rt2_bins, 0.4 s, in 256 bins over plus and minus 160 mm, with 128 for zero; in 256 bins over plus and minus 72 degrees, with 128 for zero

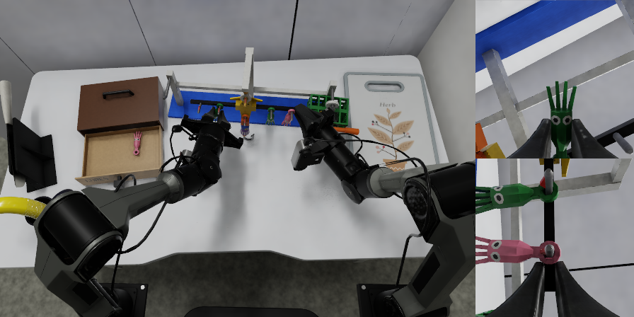R 418 -120 157, 83 55 -7, 14 -8 99, 8. L 421 79 144, 91 -4 -42, 23 89 40, 15. Camera 3 -5 844, 40 4 -92, 0 -100 -4

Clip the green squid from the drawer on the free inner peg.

0 128 128 129 128 128 128 255 135 127 127 128 128 128 255
